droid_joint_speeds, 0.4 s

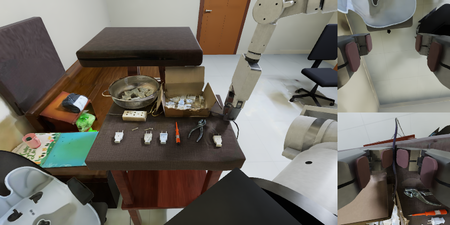R joints 67 38 105 102 125 -69 -27, 355 -578 6, 5 7 -100, -70 72 1, 13. L joints -145 -72 114 -110 -67 146 -22, 443 441 -25, -6 -1 -100, -65 -76 5, 102. Torso joints 254. Base. Head -35 40. Camera 48 -35 515, 63 -43 -65, -57 -82 0

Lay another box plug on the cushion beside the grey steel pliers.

[0.14, 0.15, -0.09, 0.00, 0.22, -0.03, 0.24, 0.88, 0.00, 0.00, 0.00, 0.00, 0.00, 0.00, 0.00, 0.00, 0.000, 0.000, 0.000, 0.000, 0.00, 0.00]
